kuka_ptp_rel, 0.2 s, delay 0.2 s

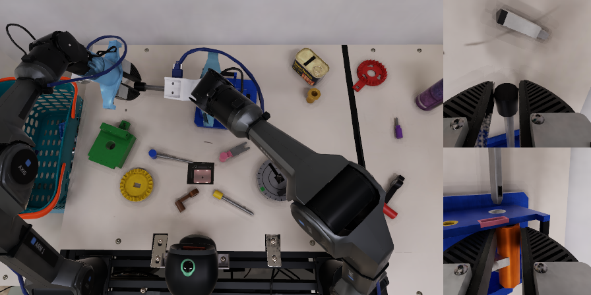R joints 40 122 -99 -24 47 -33, 451 12 80, 52 8 -85, 85 -8 51, 24. L joints 0 121 -94 -20 55 -72, 477 221 47, 24 -27 -93, 96 -10 27, 24. Camera 109 -27 685, 29 1 -96, 1 -100 -1

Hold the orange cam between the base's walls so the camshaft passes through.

R: PTP_REL {A1 0.01, A2 0.25, A3 0.83, A4 -0.46, A5 -1.00, A6 0.64}
R: GRIP(0.0)
L: GRIP(0.0)
